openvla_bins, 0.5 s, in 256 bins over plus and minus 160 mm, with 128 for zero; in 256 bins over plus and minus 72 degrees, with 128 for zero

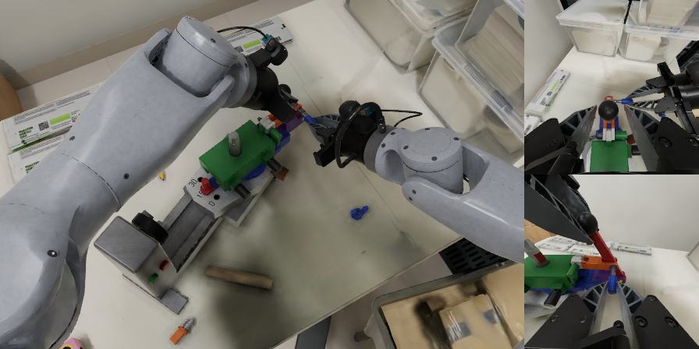R 94 -93 800, -57 -35 74, 75 -58 30, 12. L 35 -129 755, 48 -2 88, 66 67 -34, 43. Camera 809, 0 -46 -89

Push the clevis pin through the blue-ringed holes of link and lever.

128 128 128 128 128 128 0 128 125 123 128 128 128 135
